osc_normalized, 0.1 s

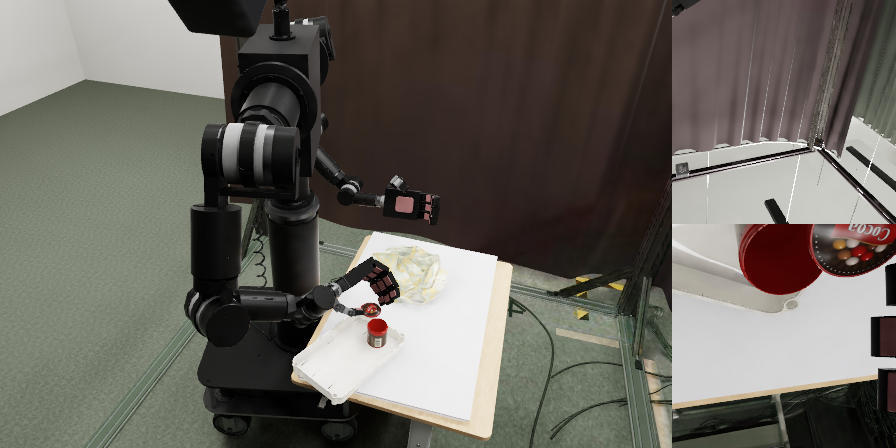R 312 -205 116, 6 49 -87, 95 22 20, 61, tips -28 91 161, -18 157 183, -28 175 155, -25 195 128. L 449 165 307, 42 -13 90, -57 73 37, 88, tips -28 -96 159, 0 -189 194, -4 -211 167, -4 -230 138. Base. Camera 283 -1394 1244, -5 82 -56, 100 7 0

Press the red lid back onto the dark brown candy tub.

[0.062, -0.111, -0.024, -0.004, -0.002, -0.003, -0.02, 0.000, 0.000, 0.000, 0.000, 0.000, 0.000, 0.000, 0.000, 0.000, 0.000, 0.000, 0.000, 0.000, 0.000, 0.000, 0.000, 0.000, 0.000, -0.45, 0.000, 0.000, 0.000, 0.000, 0.000, 0.000, 0.000, 0.000, 0.000, 0.000, 0.000, 0.000, 0.000, 0.000, 0.000]
